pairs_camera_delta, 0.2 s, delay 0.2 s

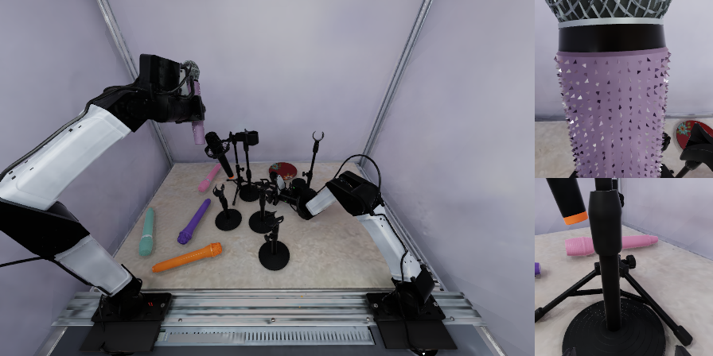R -16 48 862, -86 -28 43, 51 -56 65, 57. L -222 -215 572, 6 -35 93, 100 -3 -7, 38. Camera 662, 0 -76 -65

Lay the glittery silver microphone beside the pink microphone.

R: position x=+10 y=-14 z=-32 rotation rx=+0.8 ry=-1.5 rz=-0.8 grip=+1 | L: position x=-45 y=+47 z=+30 rotation rx=-12.2 ry=-1.1 rz=-1.0 grip=-38
